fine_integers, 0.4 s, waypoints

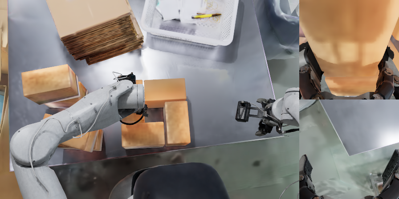R 311 -398 191, 4 9 -100, 94 -35 0, 120. L 410 67 128, 0 0 -100, -7 -100 0, 92. Camera 189 28 1261, 22 -3 -97, -13 -99 0
31141,-39782,19099,-25349,-17572,-1284,11967,40954,6692,12816,31346,-1174,20,9151

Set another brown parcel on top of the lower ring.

31115,-39776,19082,-25348,-17577,-1286,12020,41636,8828,20194,31345,-3686,-25,10402
